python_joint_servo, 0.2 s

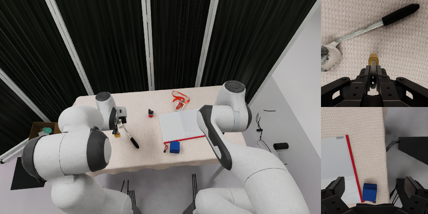R joints -1 -41 0 -153 -1 113 45, 334 -252 314, 1 -2 -100, -100 -1 -1, 85. L joints -10 -1 14 -150 1 148 35, 426 283 116, -3 0 -100, -97 -23 3, 8. Camera -105 11 1156, 56 0 -83, 0 -100 0
right.servo_j([-0.012, -0.708, 0.008, -2.672, -0.012, 1.977, 0.784])
right.gripper.move(0.085)
left.servo_j([-0.179, -0.012, 0.251, -2.615, 0.018, 2.576, 0.613])
left.gripper.move(0.008)

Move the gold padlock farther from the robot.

left.servo_j([-0.169, 0.041, 0.255, -2.631, -0.030, 2.674, 0.772])
left.gripper.move(0.000)
